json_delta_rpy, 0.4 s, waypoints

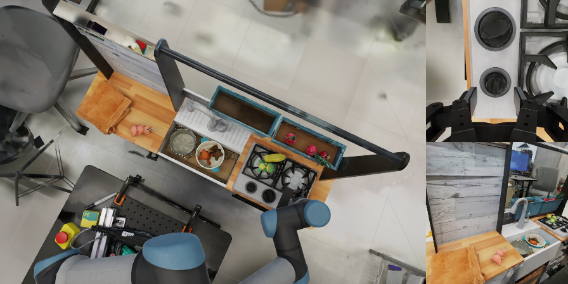R 594 -464 186, 0 0 -100, 100 4 0, 44. Camera 532 -157 1312, 13 7 -99, 47 -88 0

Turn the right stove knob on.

{"arm": {"position": {"x": -0.4, "y": 0.4, "z": -21.3}, "grip": 0.16}}
